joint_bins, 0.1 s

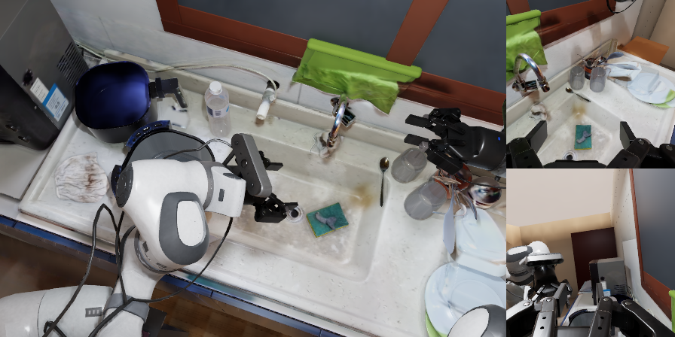R joints -43 16 22 -109 76 66 -117, 526 -226 484, -10 99 14, 98 12 -13, 40. L joints 26 -62 -55 -155 -102 120 78, 388 -34 366, 44 -67 -59, -81 -59 7, 88. Camera 87 -59 1193, 35 12 -93, 32 -95 0

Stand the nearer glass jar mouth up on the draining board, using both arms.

128 128 128 128 128 128 128 115 132 130 119 133 120 131 132 255
